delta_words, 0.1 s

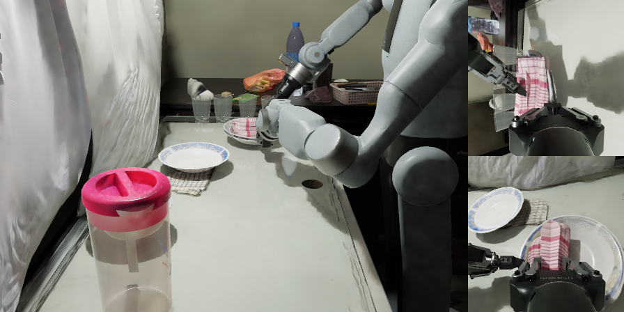R 83 484 1480, -63 75 -21, -6 23 97, 37. L 79 515 1410, -15 50 85, 8 86 -50, 3. Camera 553, 0 38 93, 100 0 0

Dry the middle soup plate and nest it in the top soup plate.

R right 3 down 1 away 2 tipaway 0 close 6 L right 0 tipaway 0 close 3
